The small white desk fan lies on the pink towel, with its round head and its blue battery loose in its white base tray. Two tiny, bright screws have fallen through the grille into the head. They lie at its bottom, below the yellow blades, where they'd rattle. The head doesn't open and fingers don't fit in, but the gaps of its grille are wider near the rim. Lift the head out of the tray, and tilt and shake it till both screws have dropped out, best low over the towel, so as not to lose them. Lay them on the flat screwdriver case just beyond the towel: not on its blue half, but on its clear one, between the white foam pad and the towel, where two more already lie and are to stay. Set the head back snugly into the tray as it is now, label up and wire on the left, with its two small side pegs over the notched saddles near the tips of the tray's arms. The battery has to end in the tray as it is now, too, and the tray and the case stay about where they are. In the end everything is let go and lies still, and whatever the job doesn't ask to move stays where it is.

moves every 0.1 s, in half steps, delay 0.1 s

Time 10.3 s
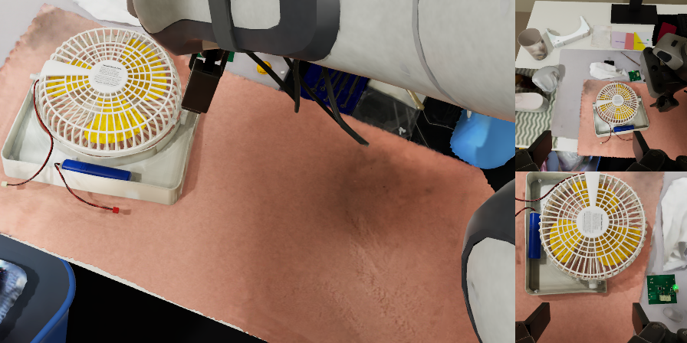C561 R493694383480598504519500598071e549575284 L442618363516587547595500468088e410576214

R496540499500500500460
R492550501500500500473
R491552506502500502479
R489546508504502501493
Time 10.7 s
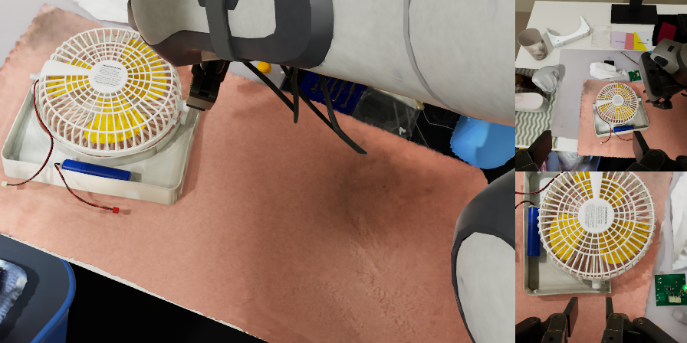C561 R493700382480598502519502598028e549578286 L442618363516587547595500468088e410576214

R489538510
R489530510
R489522510
R489518510
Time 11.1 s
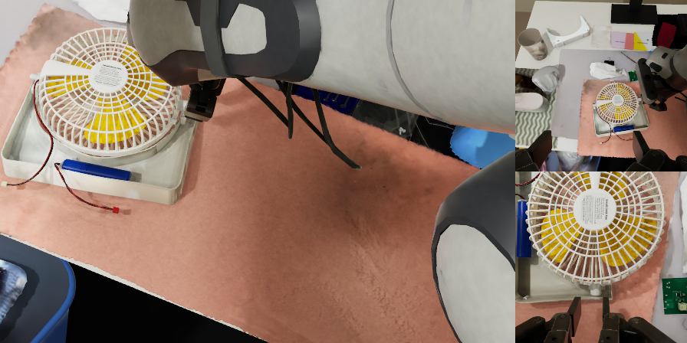C561 R492706382480598502519502598027e548581288 L442618363516587547595500468088e410576214

R489516510
R487518510
R489514510
R491512508
